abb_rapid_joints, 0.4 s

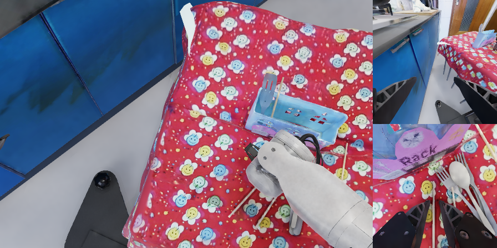R joints -16 -42 -14 -103 149 1 -67, 394 -178 17, 19 -8 -98, -41 -91 0, 22. L joints 130 -76 -150 -123 -9 28 -70, 257 404 158, 77 -30 -56, -37 -93 -1, 82. Camera 158 -62 950, 29 11 -95, 34 -94 0
T_ROB_R: MoveAbsJ [-15.7,-42.1,-14.0,-102.6,148.6,0.8,-67.2], vmax, fine, tool0;
T_ROB_R: g_MoveTo 22.3;
T_ROB_L: MoveAbsJ [130.2,-75.7,-149.8,-122.5,-9.2,28.5,-70.3], vmax, fine, tool0;
T_ROB_L: g_MoveTo 82.4;

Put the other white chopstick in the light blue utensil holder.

T_ROB_R: MoveAbsJ [-16.2,-42.6,-14.4,-102.0,148.0,0.6,-66.7], vmax, fine, tool0;
T_ROB_R: g_MoveTo 21.8;
